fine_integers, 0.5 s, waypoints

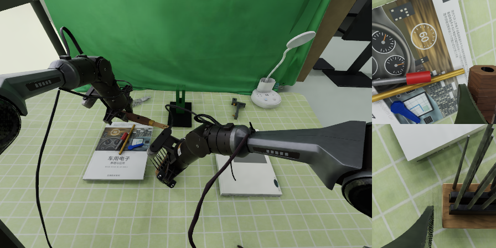R 271 71 31, 17 37 -91, 90 -43 -1, 99. L 432 240 92, 25 -8 -97, 91 -31 26, 28. Camera 13 38 515, 67 -2 -74, 1 -100 4
27081,7112,3105,-24313,-15277,-5068,9888,43219,24020,9208,23790,16971,2276,2797

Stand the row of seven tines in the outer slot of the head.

27650,7947,2153,-24225,-15204,-5388,9912,43205,24020,9210,23787,16972,2279,0
